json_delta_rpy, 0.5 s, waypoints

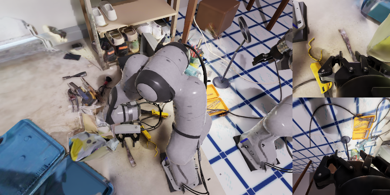R 305 -292 359, 37 -2 -93, 6 100 0, 88. L 151 483 11, -52 10 -85, 19 98 0, 60. Camera -261 474 1056, 57 -13 -81, -23 -97 0

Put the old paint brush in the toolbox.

{"left": {"position": {"x": 1.4, "y": -7.2, "z": 3.6}, "rotation": {"roll": -0.9, "pitch": 0.5, "yaw": 0.1}, "grip": 0.22}}
